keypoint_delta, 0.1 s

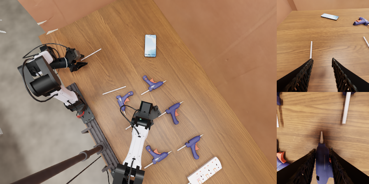R 44 967 55, 12 98 18, 56 8 -82, 31. L -316 920 388, 75 56 37, 45 -1 -89, 45. Camera 999, 1 98 21, 100 -1 0

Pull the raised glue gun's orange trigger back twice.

R501515499523504467488497517 L484510510496498517492501504
